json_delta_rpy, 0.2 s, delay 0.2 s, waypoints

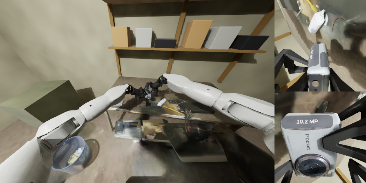R 747 -41 138, 24 59 -78, -14 81 57, 84. L 704 -21 123, 27 -80 -54, 14 58 -80, 30. Base. Camera 154 61 595, 79 0 -61, 0 -100 0

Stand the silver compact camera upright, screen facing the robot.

{"right": {"position": {"x": -10.0, "y": -10.0, "z": 20.0}, "grip": 0.94}, "left": {"position": {"x": -0.8, "y": 0.1, "z": 0.7}, "rotation": {"roll": 0.0, "pitch": 0.0, "yaw": -0.6}, "grip": 0.23}, "base": {"forward": -0.8, "left": 0.5, "turn_left": 0.0}}
